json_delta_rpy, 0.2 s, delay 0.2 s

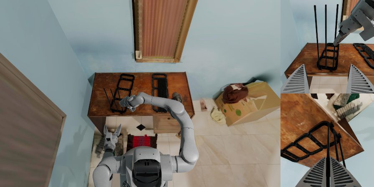R 581 214 241, 42 41 -81, -70 71 -1, 8. L 340 265 273, 93 1 -37, 1 -100 1, 119. Camera -97 30 1513, 52 0 -85, -1 -100 -1

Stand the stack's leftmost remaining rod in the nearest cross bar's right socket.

{"right": {"position": {"x": -0.2, "y": 0.2, "z": -0.6}, "grip": 0.00}}
